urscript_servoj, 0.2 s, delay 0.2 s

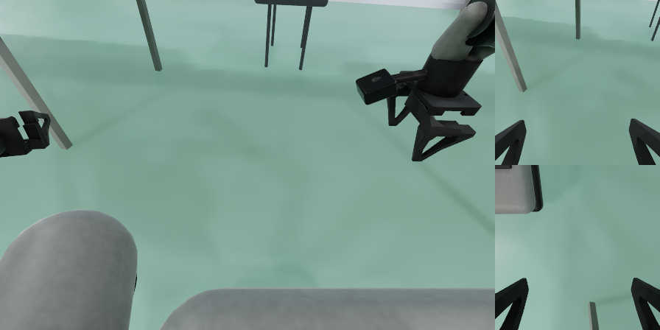R joints -66 84 -48 -143 4 49 -87, 387 -209 -198, 0 0 -100, 100 0 0, 89. L joints 17 26 64 -138 35 60 -27, 456 500 -219, 95 17 -26, 17 -99 -1, 89. Torso joints 98. Base. Camera 65 59 62, 70 0 -72, 0 -100 0
servoj([-1.1566, 1.4613, -0.8453, -2.5000, 0.0629, 0.8596, -1.5100]) # right
rq_move(2) # right
servoj([0.3000, 0.4483, 1.1248, -2.4119, 0.6123, 1.0396, -0.4776]) # left
rq_move(3) # left
set_torso([0.098])
set_base([0.000, 0.000, 0.0000])

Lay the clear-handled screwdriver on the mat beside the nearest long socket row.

servoj([-1.1498, 1.4613, -0.8372, -2.5057, 0.0627, 0.8596, -1.5100]) # right
servoj([0.3003, 0.4470, 1.1248, -2.4119, 0.6110, 1.0394, -0.4754]) # left
set_torso([0.126])
set_base([0.000, 0.000, -0.0007])
